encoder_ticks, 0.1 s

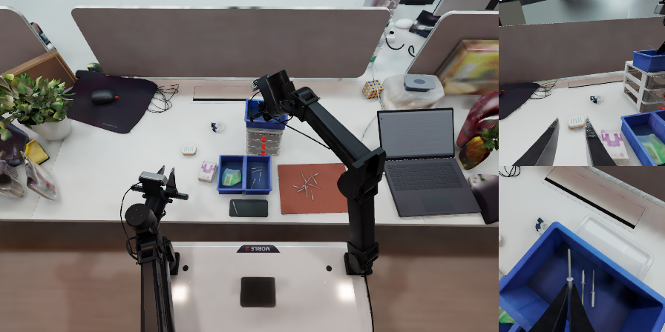R joints 34 120 120 -49 1 0, 472 -7 215, 54 34 -77, 53 -85 0, 5. L joints 15 1 1 4 25 2, 246 295 194, 99 -17 2, -17 -98 -4, 22. Camera -155 44 937, 49 0 -87, 0 -100 0
2430,3411,3409,1495,2063,2046,5,2220,2063,2064,2091,2333,2069,22

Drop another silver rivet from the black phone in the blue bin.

2436,3407,3420,1479,2067,2051,14,2220,2063,2064,2091,2333,2069,22
